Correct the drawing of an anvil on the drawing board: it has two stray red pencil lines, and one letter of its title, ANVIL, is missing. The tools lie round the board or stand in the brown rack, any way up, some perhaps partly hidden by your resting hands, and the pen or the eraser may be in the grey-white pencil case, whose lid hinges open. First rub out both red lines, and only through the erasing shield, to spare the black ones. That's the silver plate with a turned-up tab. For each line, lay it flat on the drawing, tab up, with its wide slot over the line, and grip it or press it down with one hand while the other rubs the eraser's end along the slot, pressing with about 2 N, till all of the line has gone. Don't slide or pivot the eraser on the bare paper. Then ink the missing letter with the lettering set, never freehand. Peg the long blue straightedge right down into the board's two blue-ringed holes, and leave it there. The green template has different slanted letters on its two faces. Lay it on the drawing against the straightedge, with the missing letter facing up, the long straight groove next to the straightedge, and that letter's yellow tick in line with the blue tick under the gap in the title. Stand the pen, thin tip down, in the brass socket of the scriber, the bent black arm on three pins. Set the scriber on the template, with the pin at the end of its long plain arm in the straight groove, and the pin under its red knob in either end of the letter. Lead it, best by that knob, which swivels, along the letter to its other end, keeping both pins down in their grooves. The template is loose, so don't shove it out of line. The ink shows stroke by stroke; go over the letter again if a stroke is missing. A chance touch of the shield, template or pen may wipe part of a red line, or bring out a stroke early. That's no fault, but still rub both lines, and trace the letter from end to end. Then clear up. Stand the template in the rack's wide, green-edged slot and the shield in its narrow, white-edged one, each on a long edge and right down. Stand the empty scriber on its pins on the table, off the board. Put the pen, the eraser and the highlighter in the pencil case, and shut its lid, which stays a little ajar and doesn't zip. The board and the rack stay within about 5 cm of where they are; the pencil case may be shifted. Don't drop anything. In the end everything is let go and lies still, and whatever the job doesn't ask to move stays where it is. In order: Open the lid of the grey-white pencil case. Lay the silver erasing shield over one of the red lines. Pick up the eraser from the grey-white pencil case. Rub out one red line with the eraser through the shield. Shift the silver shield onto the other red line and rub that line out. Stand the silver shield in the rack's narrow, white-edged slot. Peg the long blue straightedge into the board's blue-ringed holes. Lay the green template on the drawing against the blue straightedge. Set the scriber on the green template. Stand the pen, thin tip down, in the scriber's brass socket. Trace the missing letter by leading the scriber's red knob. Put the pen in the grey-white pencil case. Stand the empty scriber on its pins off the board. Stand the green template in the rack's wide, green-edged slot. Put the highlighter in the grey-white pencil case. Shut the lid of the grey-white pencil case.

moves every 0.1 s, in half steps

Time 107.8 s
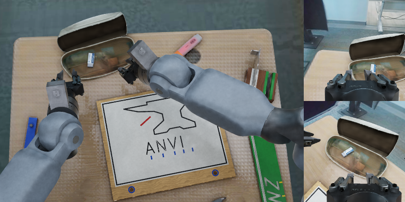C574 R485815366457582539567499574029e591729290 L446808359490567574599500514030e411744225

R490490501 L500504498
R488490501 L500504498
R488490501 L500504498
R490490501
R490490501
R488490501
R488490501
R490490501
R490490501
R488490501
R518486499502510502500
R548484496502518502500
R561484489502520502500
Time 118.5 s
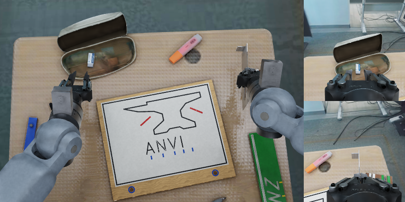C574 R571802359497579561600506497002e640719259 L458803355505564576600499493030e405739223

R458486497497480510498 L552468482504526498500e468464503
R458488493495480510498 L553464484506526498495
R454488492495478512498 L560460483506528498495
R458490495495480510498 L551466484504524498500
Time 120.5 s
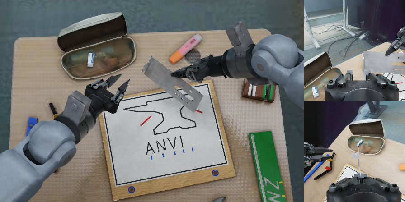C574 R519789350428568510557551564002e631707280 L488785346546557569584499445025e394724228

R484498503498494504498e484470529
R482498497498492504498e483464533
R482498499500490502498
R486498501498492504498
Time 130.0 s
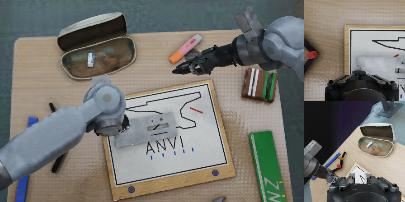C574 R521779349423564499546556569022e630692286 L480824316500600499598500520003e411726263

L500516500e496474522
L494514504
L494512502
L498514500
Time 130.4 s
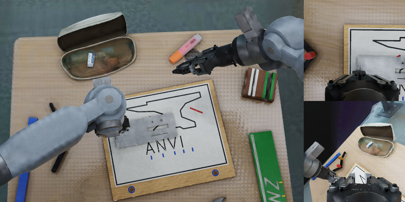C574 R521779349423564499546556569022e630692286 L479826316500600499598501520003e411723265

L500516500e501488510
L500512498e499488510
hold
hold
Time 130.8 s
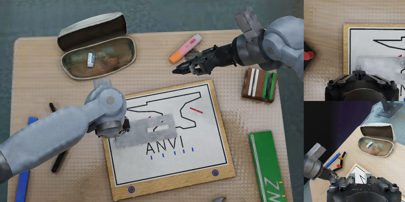C574 R521779349423564499546556569022e630692286 L479828316500600499598501520003e411722266

hold
L500500500502500500516
L500500500502500500516
L500500498500500500513
hold
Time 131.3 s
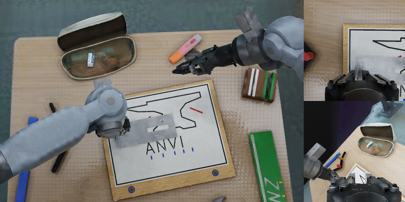C574 R521779349423564499546556569022e630692286 L480827316500600500598500520017e411722266

hold
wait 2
L498478498
L498456498
L504442506
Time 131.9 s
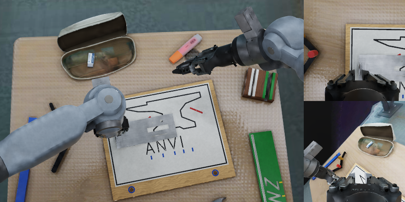C574 R521779349423564499546556569022e630692286 L479822315499600499598501521017e409720266

L506440506
L504464504e491474509
L502486504e495482508
hold
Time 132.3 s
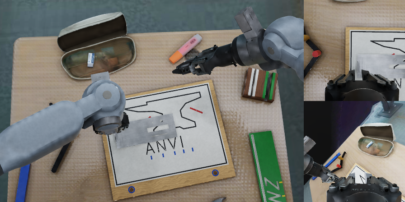C574 R521779349423564499546556569022e630692286 L479817316499600500598501521017e408716267

hold
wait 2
L490500529506504500500
L477502558512508501500
L468504572514508501500
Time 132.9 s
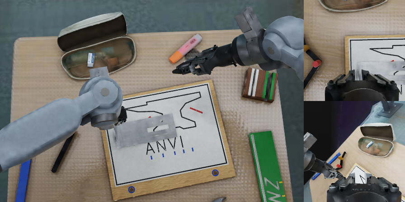C574 R521779349423564499546556569022e630692286 L477817323500600505599499516017e408715268

L479504540506504502500
L477504540506504502500e501482514
L477504556510508501500e501478514
L466502572514508503500
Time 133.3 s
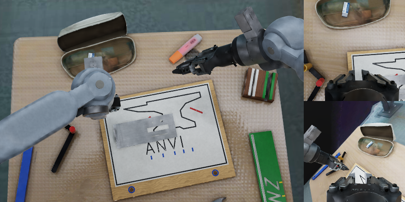C574 R521779349423564499546556569022e630692286 L473817334499599512599499511017e408712270

L479502542508504503500
L481504541506504500506
L479504557510508501506
L468502570514506503500
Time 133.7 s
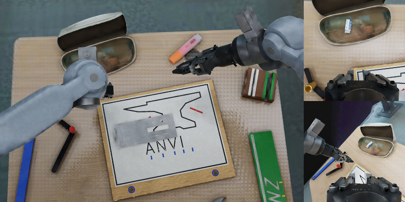C574 R521779349423564499546556569022e630692286 L468818344499598519600499507023e408711271

L483502541508504501500e505478516
L481504541506504500500e505474518
L473502560510508503500
L471502566512506503500
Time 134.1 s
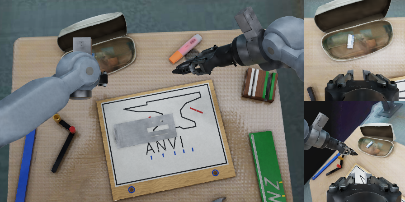C574 R521779349423564499546556569022e630692286 L464818355500597526600499502023e409708274

L481504541508504501500
L484504531506504500500
L483502533506504502500e509476519
L485502533504502502500e510472523
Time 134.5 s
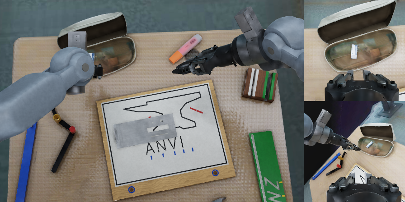C574 R521779349423564499546556569022e630692286 L461819362501595530600500499023e410706276

L488498531504504502500
L488500525504502500500
L491502517504502500500
L495502516e507482515
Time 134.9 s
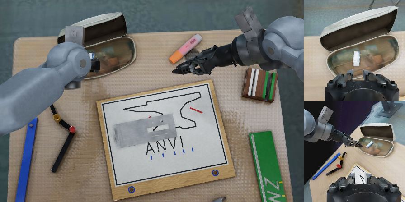C574 R521779349423564499546556569022e630692286 L459819366501595532600500497023e411704277

L495502514e509476517
L493498517504502502500
L493498517
L495502508
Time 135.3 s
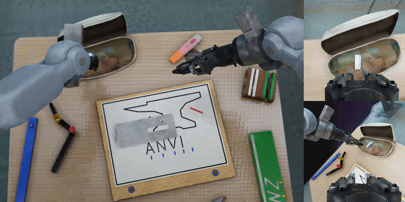C574 R521779349423564499546556569022e630692286 L458819369501594534600500497023e412701279

L498500504
Le502492506
hold
L504500502
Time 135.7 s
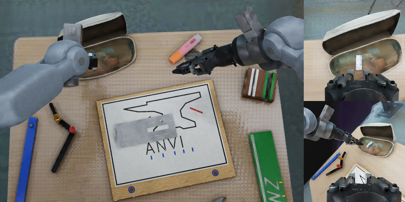C574 R521779349423564499546556569022e630692286 L458819369501594534600501497023e412701280

L504500502
hold
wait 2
L501520508
L503534512500502500500
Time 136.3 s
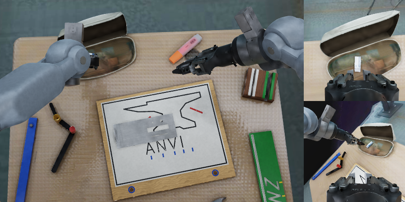C574 R521779349423564499546556569022e630692286 L458820370501594534600500496023e413701281

L499538508
L493532508
L495526508
L498522504e515496513
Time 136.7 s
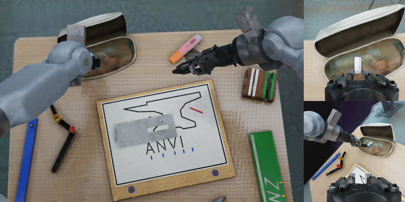C574 R521779349423564499546556569022e630692286 L459827371501594534600500496023e417704283

L498518504500502500500e513490513
L498508506
L493508508
L500512506
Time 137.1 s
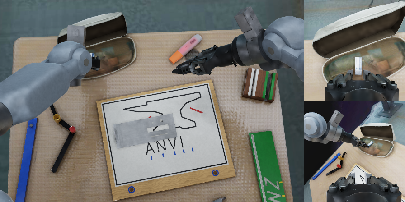C574 R521779349423564499546556569022e630692286 L459829372502594534600500495023e419704284

L500516502
L498512500
L498506500500500502485e507492509
L500502500500500500485e505490508
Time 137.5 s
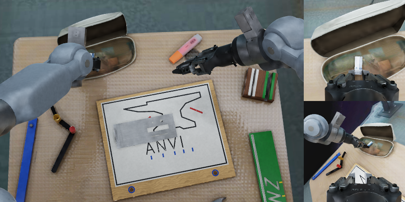C574 R521779349423564499546556569022e630692286 L459831372502594534600500495018e421704285

L502500502502500500490
L498500502502500500492
L498502498500500500492
L498502496498500500492
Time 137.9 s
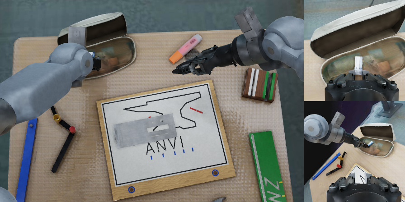C574 R521779349423564499546556569022e630692286 L459831373502594535600500495017e421703286

hold
hold
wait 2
L500480500
L500460500
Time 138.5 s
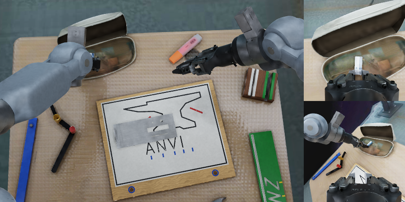C574 R521779349423564499546556569022e630692286 L458829372501594534600500495017e420702285

L502448504
L506448502
L506470500
L506490500
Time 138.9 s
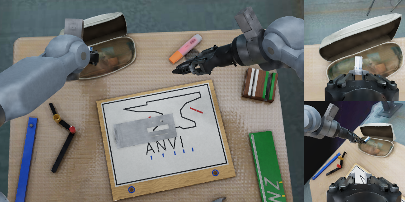C574 R521779349423564499546556569022e630692286 L458821373502594534600500495017e417698285

L502500496
hold
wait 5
R498502496498514496500 L523490488516506503490
R495502492497528492500 L546478476530510504490
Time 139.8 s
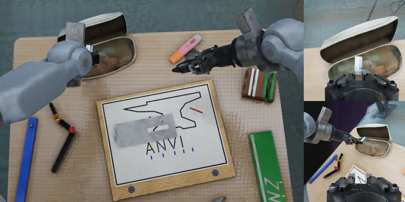C574 R521780350425566505553555565022e631692285 L460819373500591542600503494016e415698283

R492500477495532492500 L572478456530514502490
R490500475494532494500e524488480 L576478454530514502490
R490498477496530494500e517486485 L572478454530514502490
R494500479499530492500 L568480455530514502490
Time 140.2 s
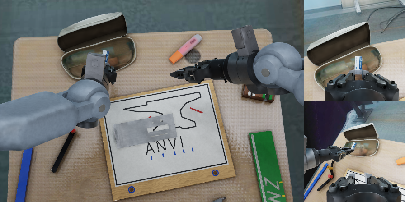C574 R520780347433571521571553547022e636691281 L472813366502578563599509486016e411699279

R491496481499532492500 L566480457530514502490e495532486
R490500477497532492500 L566480457530514504490e501538486
R488498477494532494500 L566480457530512502490
R490500479494532494500 L567478459530514502490
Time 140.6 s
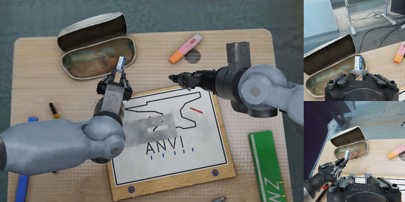C574 R520780345445576535584548526022e636692280 L484807360506560580597516480016e412706278

R488500479497532492500 L566480457530514504490
R488500479497532492500 L563480459530512504490
R488500479496530494500 L565480461530512502490
R489500481497530492500 L561480463530512502490e529552494
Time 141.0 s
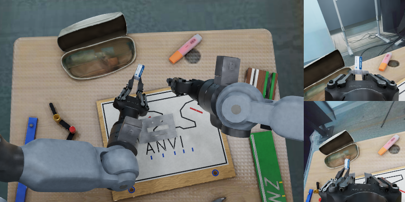C574 R519780342458579545590544506022e632695283 L495802354511543590594524477016e418712279

R489502481497530492500e464534521 L555484464528512504490e525554488
R487498485496524496500e469532518 L542490471524508504490
R493502487496520498500 L536490481520506502490
R496500496500510498500 L519498489510504501490
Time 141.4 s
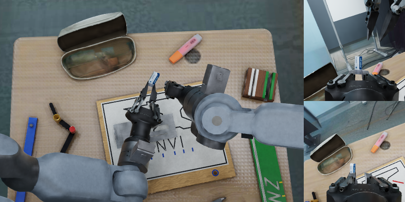C574 R517780340471582550591539488022e625700288 L505798347517525595592530476016e423722277

R496502494500508498500 L515496491508504503490e498524480
R500502494498512496500 L517490491510504503490e496530474
R497502492498510498500 L513498489508502501490
R496500496498508498500 L511496493508502501490
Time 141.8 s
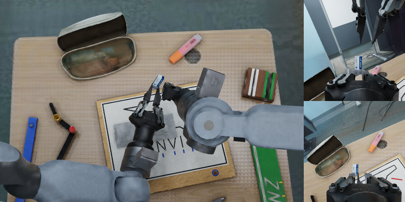C574 R517781339477583551591537481022e622701290 L508796345519519596591533475016e423726274

R498502496498508498500 L514496495508502501490
R498500500500508500500 L515498493508502501490e498528476
R502502500500508498500 L515498491508504501490e495530467
R500502498500508498500 L507500492
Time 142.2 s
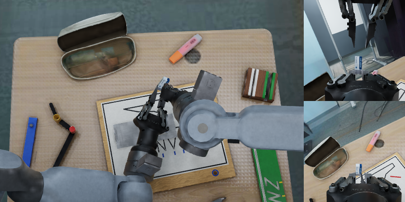C574 R516781338480583552590536476022e619702292 L511795344521514597590535475016e423730271

hold
L502498502e499508492
R504502502 Le499508492
R504502502
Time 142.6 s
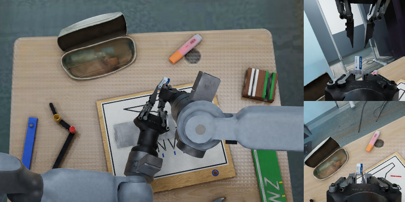C574 R516781338481583552590536475022e618702292 L511795344521514597591535475016e423731270

R502502502
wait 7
R497516512496498500500
R494528522
R498528526496500500500
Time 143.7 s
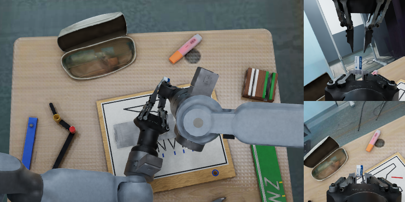C574 R516783340481584551590536475022e618703292 L511795344521514597590535475016e423731269

R497524518
R497520516
R497518510
R499514508
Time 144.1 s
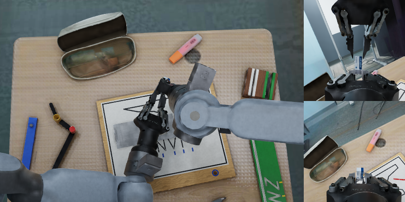C574 R515788343481585550590535474022e616705293 L511795344521514597590535475016e423731269

R498514506
R498514506
R498514506
R498512506
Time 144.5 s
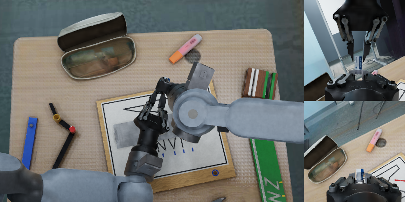C574 R514790345481585550590535474022e615706293 L511795344521514597590535475016e423731269

R498506504498500500484
R500504500498500500484
R500500500500498500490
R498500500500498500492
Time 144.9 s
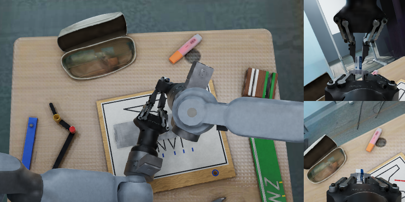C574 R514791345481585549590535474016e615706293 L511795344521514597590535475016e423731269

R498500500500500500492
R500498500500500500492
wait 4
L502500500502500500514
L502500500502500500512
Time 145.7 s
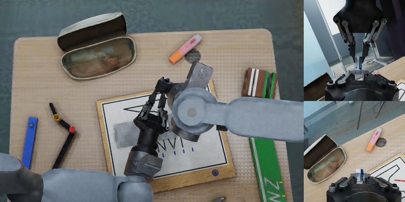C574 R514791345481585549590535474016e615706293 L511795344521513597590535476022e423731269

L500500500500500500509
hold
hold
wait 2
L496498480
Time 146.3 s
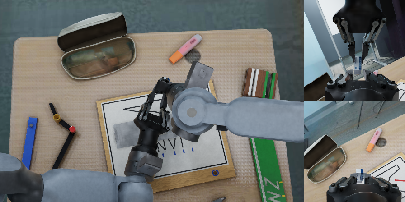C574 R514791345481585549590535474016e615706293 L511795344521513597590535476027e423731269

L491496465
L493498459e477516460
L496500476e479520458
L496502480
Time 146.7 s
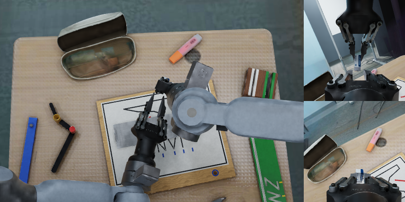C574 R514791345481585549590535474016e615706293 L510794338521513597590535475027e419734264

L495496482
L496498480e486514469
L497500482e485516461
L495502484
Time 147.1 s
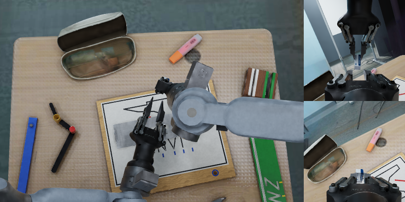C574 R514791345481585549590535474016e615706293 L509794334521513597590535475027e417736258

L497498486
L495498486
L497500488e490512469
L499502492e492514471
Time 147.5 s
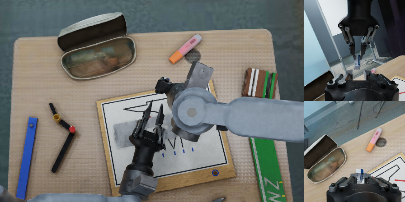C574 R514791345481585549590535474016e615706293 L509793332521513597590535475027e415737255

L498502496
hold
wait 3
L489510493488494497500
L477518486474486494500
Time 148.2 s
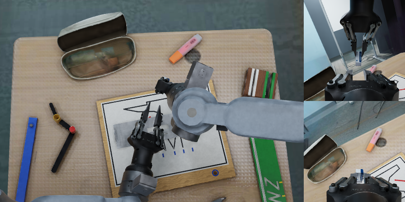C574 R514791345481585549590535474016e615706293 L506795331518519597592533477027e414737253

L475518482471484492500
L477514482471484490500e483506465
L473516484471484492500e483506459
L473516482469482491500
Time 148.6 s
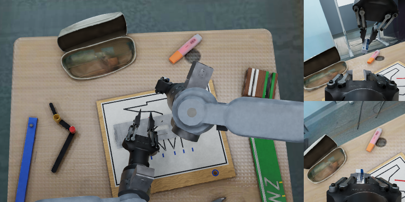C574 R514791345481585549590535474016e615706293 L500800327508540591596523482027e411737247

L475514482469484491500
L477512484471484490500
L473514486473484492500e492504477
L475514486473484492500e496508476
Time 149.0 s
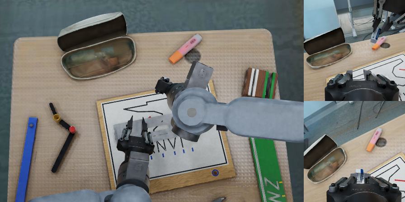C574 R514791345481585549590535474016e615706293 L495804324500559580598514490027e409737245

L473518482471482492500
L473516486471482492500
L473516486471484492500
L471512490472484494500
